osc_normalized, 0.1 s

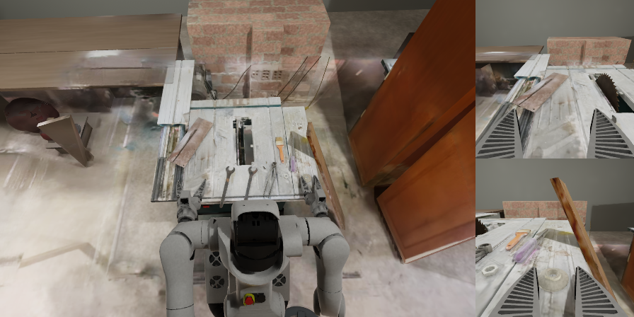R 402 -350 14, 96 4 -26, 4 -100 0, 63. L 330 270 170, 92 2 -39, 2 -100 0, 119. Camera -173 48 1292, 49 0 -87, -3 -100 -1

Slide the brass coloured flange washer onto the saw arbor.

[0.000, 0.000, 0.000, 0.000, 0.000, 0.000, -0.06, 0.000, 0.000, 0.000, 0.000, 0.000, 0.000, -0.98]
